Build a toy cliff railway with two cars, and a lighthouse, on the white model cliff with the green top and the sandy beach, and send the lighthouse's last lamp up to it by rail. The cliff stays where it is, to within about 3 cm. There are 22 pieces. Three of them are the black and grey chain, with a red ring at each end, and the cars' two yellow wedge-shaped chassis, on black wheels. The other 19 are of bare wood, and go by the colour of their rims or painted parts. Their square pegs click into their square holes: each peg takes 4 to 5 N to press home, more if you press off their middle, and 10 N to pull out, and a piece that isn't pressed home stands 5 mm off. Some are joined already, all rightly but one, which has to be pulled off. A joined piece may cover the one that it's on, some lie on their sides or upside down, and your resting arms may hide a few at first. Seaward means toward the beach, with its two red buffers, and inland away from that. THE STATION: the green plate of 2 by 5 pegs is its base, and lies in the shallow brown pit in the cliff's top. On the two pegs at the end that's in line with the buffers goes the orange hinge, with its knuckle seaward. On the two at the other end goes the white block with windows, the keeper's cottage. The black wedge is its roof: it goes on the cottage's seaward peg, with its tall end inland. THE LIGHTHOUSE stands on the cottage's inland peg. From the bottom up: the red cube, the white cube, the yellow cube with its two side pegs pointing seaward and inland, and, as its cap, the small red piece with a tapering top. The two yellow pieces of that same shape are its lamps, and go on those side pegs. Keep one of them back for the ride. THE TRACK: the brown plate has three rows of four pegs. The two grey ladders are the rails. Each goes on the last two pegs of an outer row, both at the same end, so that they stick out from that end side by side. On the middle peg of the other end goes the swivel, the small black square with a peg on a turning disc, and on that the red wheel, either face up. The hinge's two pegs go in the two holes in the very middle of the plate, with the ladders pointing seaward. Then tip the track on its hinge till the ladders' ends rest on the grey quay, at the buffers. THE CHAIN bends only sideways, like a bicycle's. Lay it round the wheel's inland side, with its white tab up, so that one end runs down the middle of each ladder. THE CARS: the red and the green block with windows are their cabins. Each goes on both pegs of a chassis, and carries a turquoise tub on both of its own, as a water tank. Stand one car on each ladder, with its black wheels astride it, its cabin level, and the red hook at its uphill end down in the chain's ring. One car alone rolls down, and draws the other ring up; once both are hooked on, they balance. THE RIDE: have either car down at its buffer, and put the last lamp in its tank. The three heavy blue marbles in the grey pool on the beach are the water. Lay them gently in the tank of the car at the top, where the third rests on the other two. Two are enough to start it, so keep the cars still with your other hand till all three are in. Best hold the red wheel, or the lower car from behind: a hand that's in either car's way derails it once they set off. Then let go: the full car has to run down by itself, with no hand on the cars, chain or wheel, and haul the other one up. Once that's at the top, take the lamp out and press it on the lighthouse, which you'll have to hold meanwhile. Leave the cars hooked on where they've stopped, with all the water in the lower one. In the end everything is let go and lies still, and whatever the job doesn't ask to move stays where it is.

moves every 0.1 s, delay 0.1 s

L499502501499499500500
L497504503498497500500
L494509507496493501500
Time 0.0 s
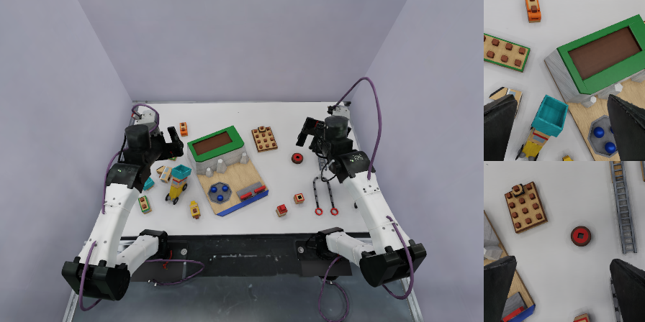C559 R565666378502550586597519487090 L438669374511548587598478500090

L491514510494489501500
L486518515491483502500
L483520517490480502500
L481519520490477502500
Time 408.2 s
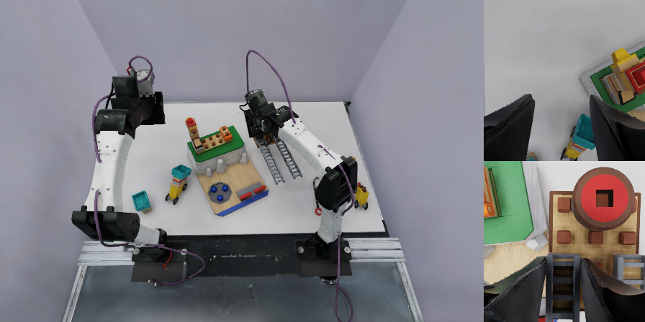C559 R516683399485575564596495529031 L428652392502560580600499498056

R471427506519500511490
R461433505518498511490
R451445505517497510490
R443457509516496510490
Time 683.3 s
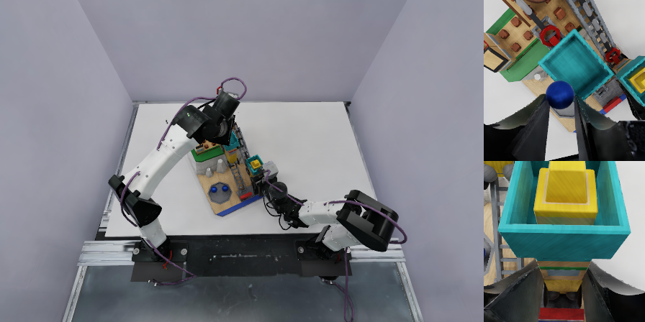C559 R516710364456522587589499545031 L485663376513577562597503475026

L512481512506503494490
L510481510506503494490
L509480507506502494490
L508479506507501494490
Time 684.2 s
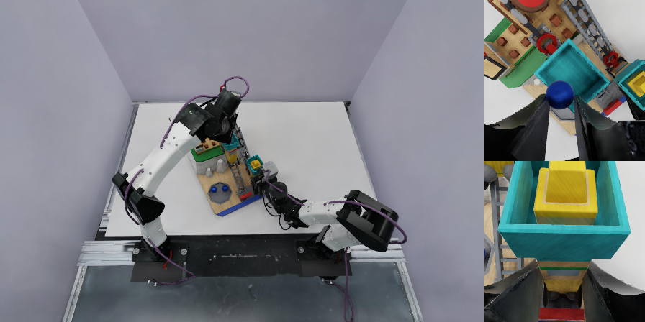C559 R516710364456522587589499545031 L487664378514577562596504473026

L507480505506500494490
L507481505506500494490
L507481505506500494490
L507481505506500494490
L507481505506500494490
L507481505506500494490
L507481505506500494490
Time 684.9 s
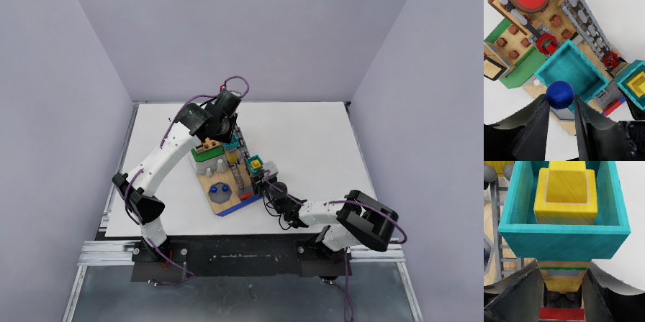C559 R516710364456522587589499545031 L487663378515577562596504473026

L506483504506500494490
L505487503504500496490
L503492501503500497490
L502494499
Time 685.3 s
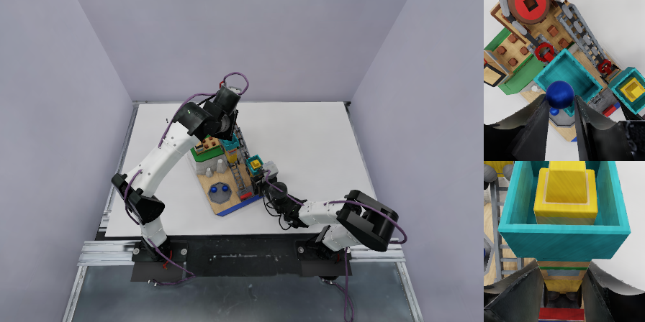C559 R516710364456522587589499545031 L488660380517574565596502473026

L501496499
L501496499
L500497499
L500497498
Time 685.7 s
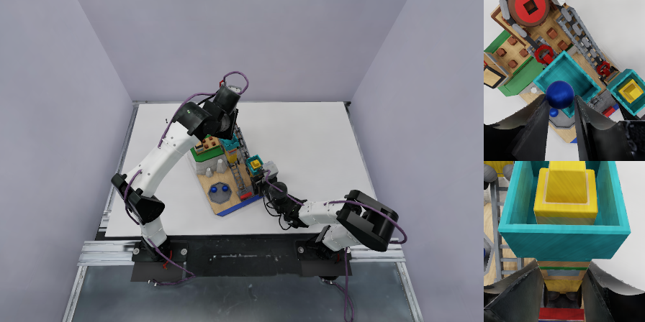C559 R516710364456522587589499545031 L488659380518573566596501473026

L500497498
L500497498
L500499501
L500501504
L501505507501498498490
L501509508
L501513509501498499490
L500512506
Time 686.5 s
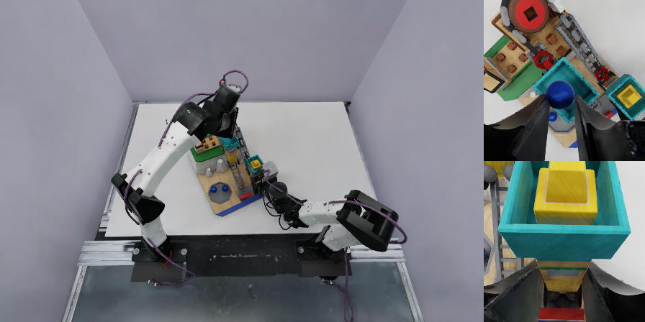C559 R516710364456522587589499545031 L489659382519572567596500473026

L499511504
L499508502
L498511501
L497508499
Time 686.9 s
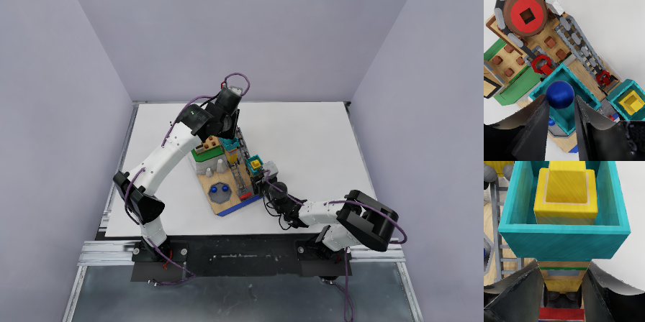C559 R516710364456522587589499545031 L490663384518572567596500474026

L496504499
L496501498
L496498498502499498490
L495496497
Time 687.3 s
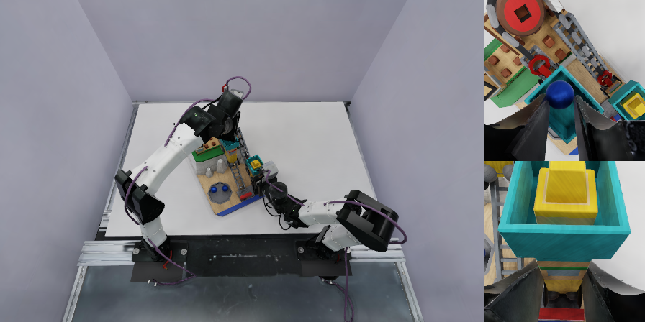C559 R516710364456522587589499545031 L490667384517573566596501474026

L495494497502498498490
L494494496
L494494496
L494495496
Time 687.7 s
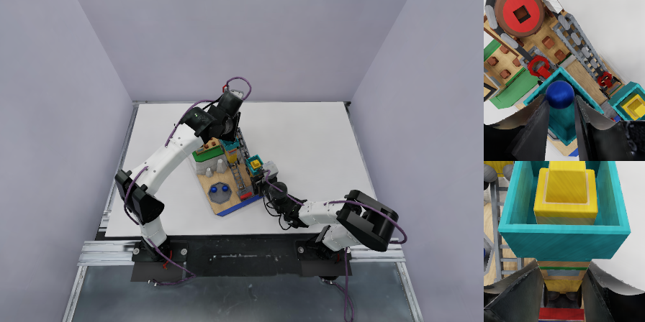C559 R516710364456521587589499545031 L490667384518573566596501474026

L494495496
L494495496
L494495496
L494495496
L494495496
L494495496
L494495496
L496496498
L498499500
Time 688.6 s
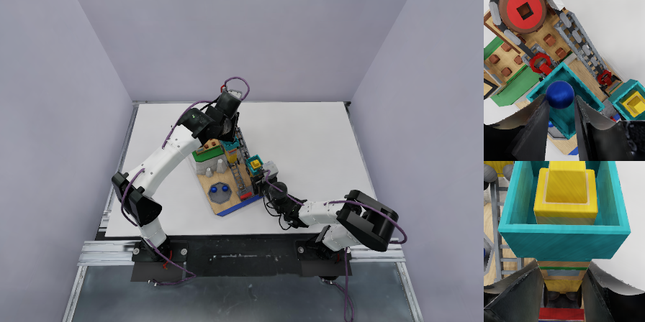C559 R516710364456521587589499545031 L489666383518572567597500474026

L499502502
L499504502
L499503502
L499504502
L499503502
L499503502
L499503502
L499503502
L499503502
L499503502
L499503502499499501514
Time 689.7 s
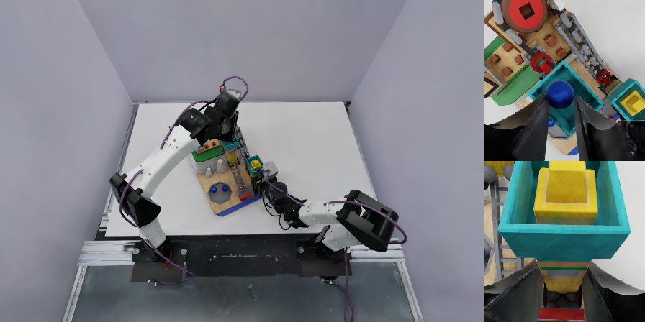C559 R516710364456521587589499545031 L489665383519571568597499474026

L499503502499499501511
L499503502499500501509
L499503501
L500503501
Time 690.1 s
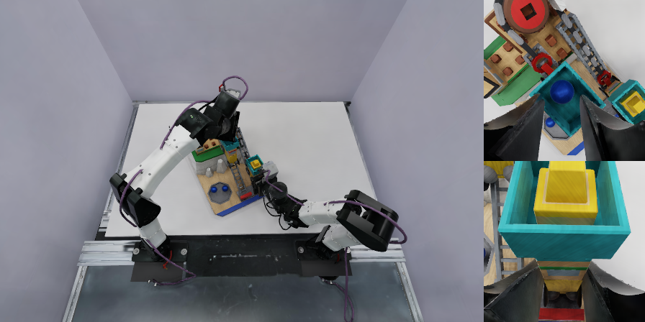C559 R516710364456521587589499545031 L489665383518571568597499475037

L500503500
L500504500
L500504500
L500504500
L500504500
L500504499
L500504499
L500504499
L500504499
L500504499
L500504499
L500504499
L500504499
L500504499
L500503499
L500504499
L500503499
L500503499
L500504499
L500503499
L500504499
L500504499
L500503499
L500504499
L500504499
L500504499
L500501499
L500498499
L500491498
L500483498
L501476497
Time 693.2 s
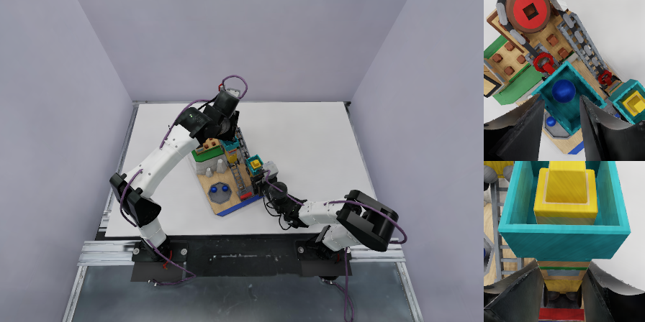C559 R516710364456521587589499545031 L489663383518571568597499475037

L499474495
L498477494
L497482492497500502500
L491490489496498503500
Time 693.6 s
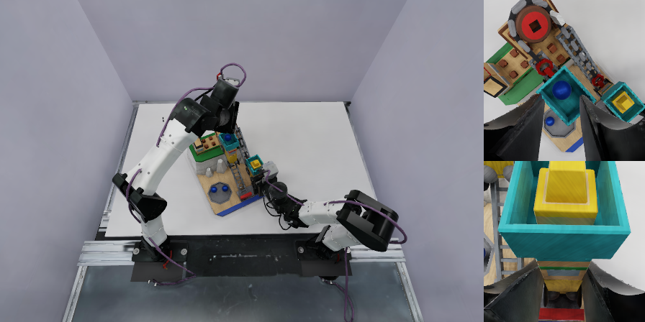C559 R516710364456521587589499545031 L489653384520569570597497475037

L487496486495496503500
L477502482495492502506
L469503479495488501506
L460505476496485500505
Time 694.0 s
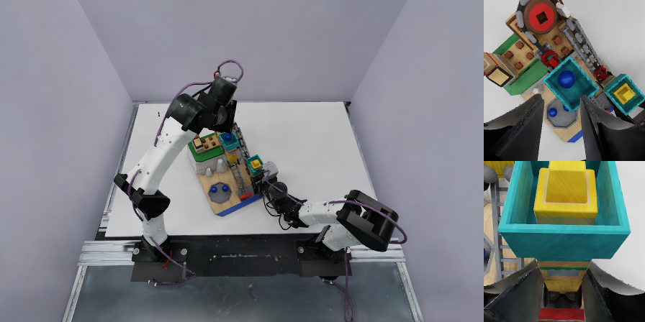C559 R516710364456521587589499545031 L486652381517572567597499477040

L452501472497483499500
L457499475499484498500
L458499476499483498500
L459504478498483498500
